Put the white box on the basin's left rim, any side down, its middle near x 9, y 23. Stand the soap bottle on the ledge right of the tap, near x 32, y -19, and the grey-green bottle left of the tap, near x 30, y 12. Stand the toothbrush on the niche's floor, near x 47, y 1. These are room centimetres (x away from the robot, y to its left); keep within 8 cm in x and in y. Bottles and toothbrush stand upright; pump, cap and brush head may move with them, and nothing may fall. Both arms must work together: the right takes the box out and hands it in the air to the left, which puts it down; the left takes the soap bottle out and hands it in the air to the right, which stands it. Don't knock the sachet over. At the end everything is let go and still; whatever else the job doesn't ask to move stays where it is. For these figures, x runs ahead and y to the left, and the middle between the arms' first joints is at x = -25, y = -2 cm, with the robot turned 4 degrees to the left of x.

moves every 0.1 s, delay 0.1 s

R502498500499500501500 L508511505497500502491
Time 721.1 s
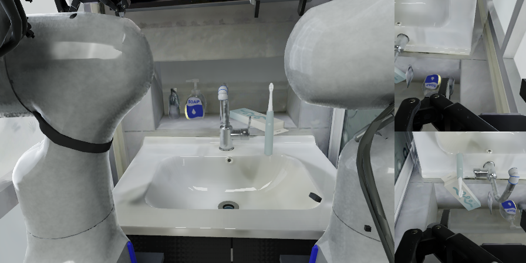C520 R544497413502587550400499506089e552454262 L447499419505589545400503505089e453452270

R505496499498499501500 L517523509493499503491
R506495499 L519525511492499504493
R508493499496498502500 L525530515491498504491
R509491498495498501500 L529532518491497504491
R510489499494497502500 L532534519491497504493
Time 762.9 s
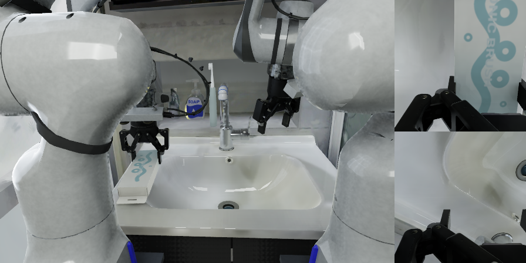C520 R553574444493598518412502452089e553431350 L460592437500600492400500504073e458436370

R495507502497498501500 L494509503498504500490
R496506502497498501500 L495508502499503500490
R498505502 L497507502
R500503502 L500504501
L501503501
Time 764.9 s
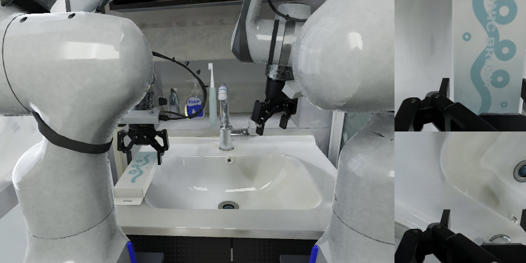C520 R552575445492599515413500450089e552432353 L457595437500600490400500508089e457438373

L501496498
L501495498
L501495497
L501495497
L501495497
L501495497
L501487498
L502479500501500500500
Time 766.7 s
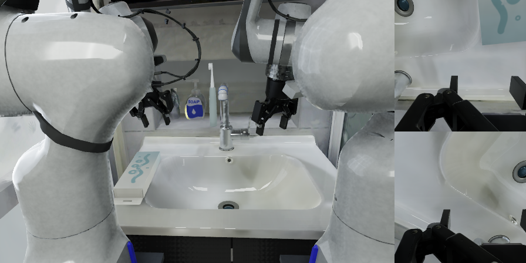C520 R552575444491599514413500450089e552432353 L469566456525593526406517528067e458430354

L516483540523506493483
L517484544523504494490
L510493535517502497492
L509499536516501498500
L510503538516500498500
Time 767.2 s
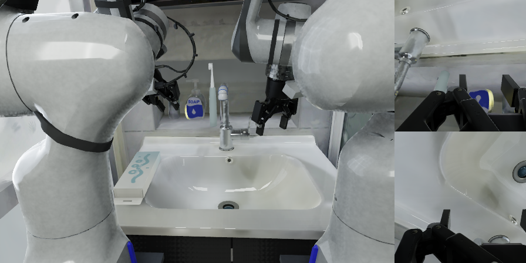C520 R552575444491599514413500450089e552432353 L478557467538579548410518540050e459430355

L507507534513500499500
L510508537514500498500
L513507540516500497500
L510509535514499498500
L508509538515499498500
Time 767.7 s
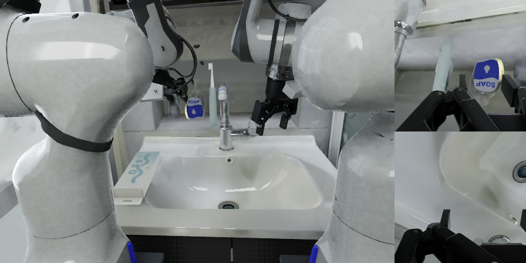C520 R552575444491599514413500450089e552432353 L485553479542566562412514545050e459432361

L507509541516499498500
L503511535513499499500
L502513535513499499500
L503514532512499499500
L503514531512498499500
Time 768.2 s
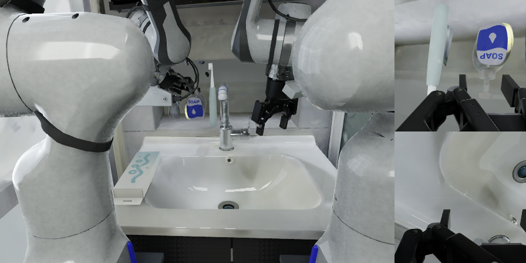C520 R552575444491599514413500451089e552432353 L490548491547547575413508549050e458435367

L501517522507498500500
L500519519505498500500
L500519516504498501500
L499519516504498501500
L498520514503498501500e512512518
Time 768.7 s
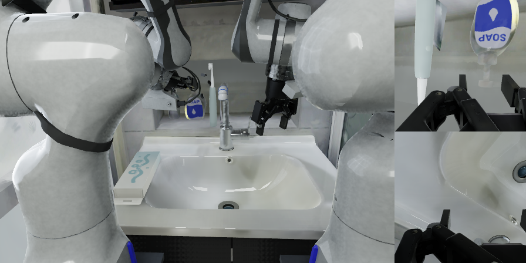C520 R552575444492599514413500450089e552432353 L492546500549534581414503551050e458438373

L498521512502498501500e513512517
L498522510501498501500
L499522510501498501500
L498521510501498501500
L496522508
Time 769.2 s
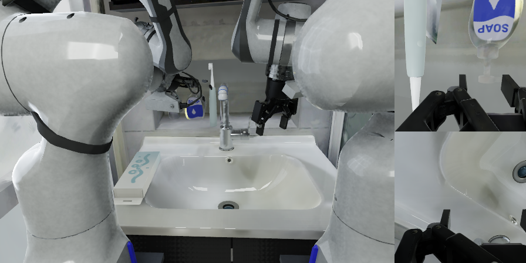C520 R552575444492599514413500450089e552432353 L494545504550527583414501551050e460439375

L495523505498498502500e512510513
L495524503497498502500e512509511
L496524501496498502500
L496524501496497502500
L495523501496497501500
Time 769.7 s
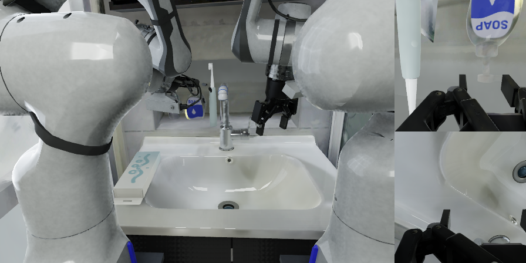C520 R552575444492599514413500450089e552432353 L494545505550525583414499552050e461440377

L495521501496497501500
L497516501497498501500
L498509501
L499502500
hold
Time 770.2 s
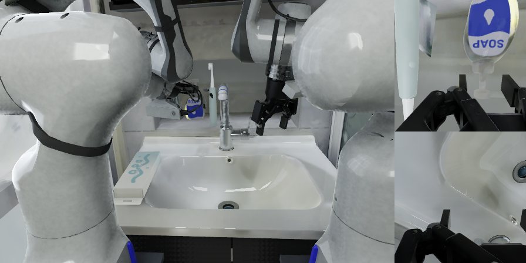C520 R552575444492599514413500450089e552432353 L493551506548527583413501550050e463442379

L499497499
L500497498
L500498498
L500498498
L500497498
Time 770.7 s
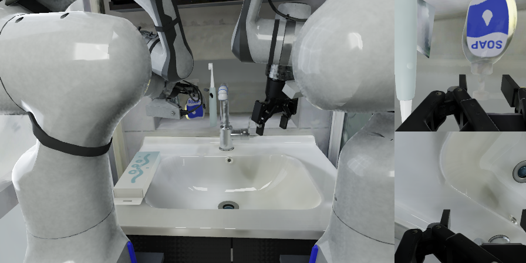C520 R552575444492599514413500450089e552432353 L493551506547528583413500549050e463443379

L500497498
L500497498
L500498498
L500499497
L500500497
L501500497
L501500497
L506504510498499501500
L511508524497498502500
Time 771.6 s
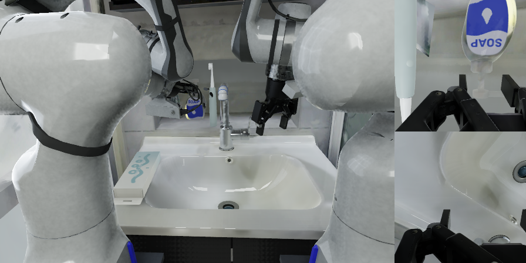C520 R552575444492599514413500450089e552432353 L492550506547528584413500549050e463443379

L514510532497498501500
L517513537
L514516534e521524525
L510519530e522524523
L506517524
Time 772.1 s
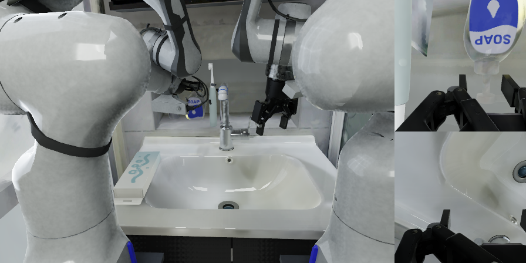C520 R552575444492599514413500450089e552432353 L497550512546530584412500548050e466445382

L504514520
L501511517
L499509514
L499508513
L499508511
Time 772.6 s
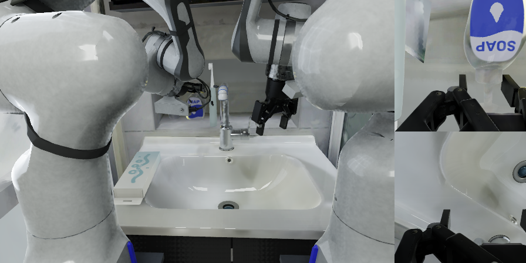C520 R552575444492599514413500450089e552432353 L498552515546531583412500548050e469448384

L499508511500500500460
L500508509500500500460
L500507507500500500460
L501504504500500500464
L501504501500500501466
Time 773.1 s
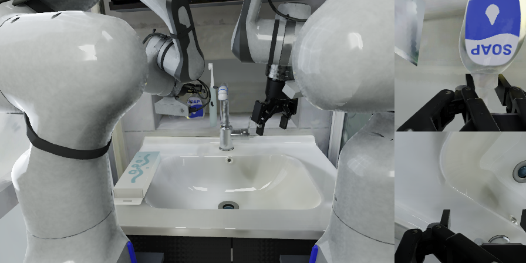C520 R552575444492599514413500450089e552432353 L498554518545531584412501547034e470449386

L501504499500500501466
L500504498499500501466
L500503498
L500503498
L500503498
L500503498
R499499503503499503500 L499497492499501501490
R498497507506497506500 L498490487
R496492509509495509500 L496483474499504500490e499480477
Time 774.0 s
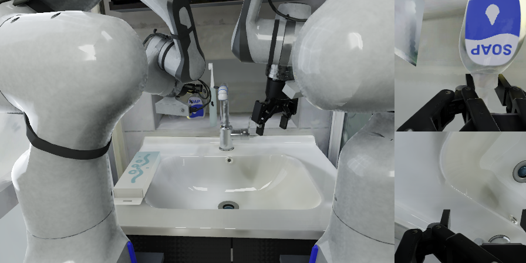C520 R552575445491598515413499450089e552432353 L498554519545531584412500547034e470449386

R496488510511494509500 L493475461500507500490e495471467
R497488508510495508500 L493473457500508499490
R497484505510495507500 L492468450500509498490
R496480503510495506500 L492463446501510496490
R495476502511496506500 L492458442502511495490
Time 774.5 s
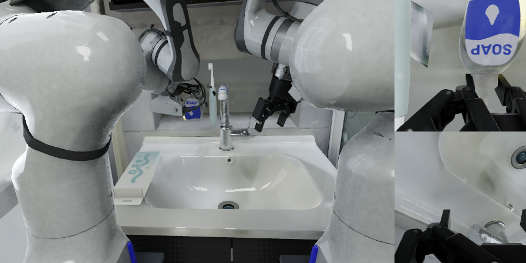C520 R551573448480595523416495446089e553432352 L496553510548536580415498553034e470445381

R495479500509497504500 L496458454504509494490
R495478498509497504500 L497455453504510493490
R495477495509497504500 L498454451504511493490
R495475493509497505500 L497453448504512493490
R495471490510496505500 L497448445504512493490
